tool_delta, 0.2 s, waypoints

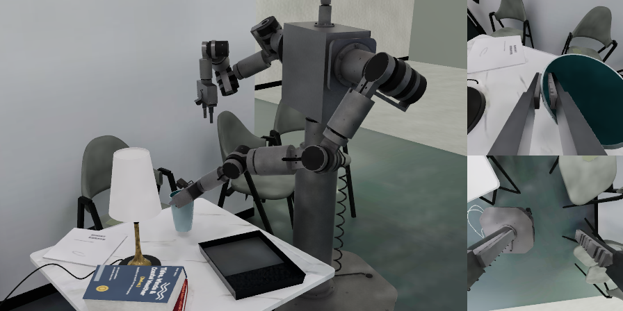R -108 635 2211, 3 100 0, -35 1 94, 78. L -201 764 1644, -68 58 45, 51 -7 86, 9. Camera 905, 0 34 94, 100 0 0

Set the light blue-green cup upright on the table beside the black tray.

R500500500 L488500519501501498491
